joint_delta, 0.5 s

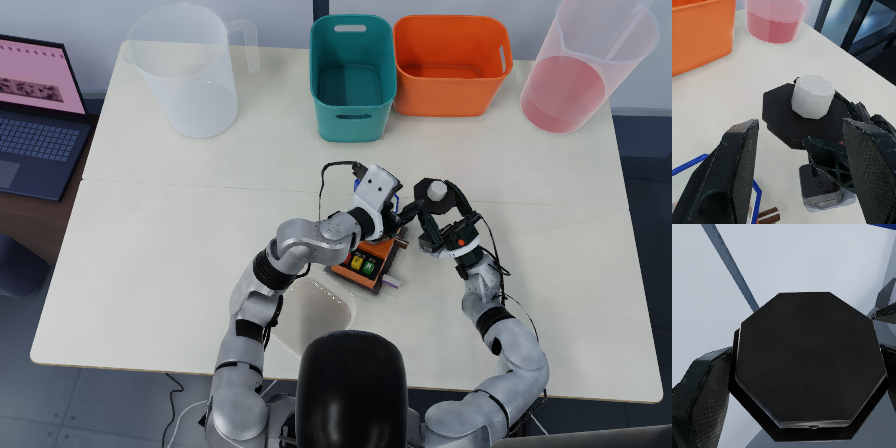R joints -53 -54 70 26 -67 50 -47, 390 -140 215, 66 56 50, -71 67 20, 71. L joints -79 15 -14 3 -83 66 37, 365 -87 260, 63 -70 -34, -69 -70 18, 42. Camera -16 21 990, 41 1 -91, 5 -100 1

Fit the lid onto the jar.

R421440571502357511575482 L500501500500499499500501
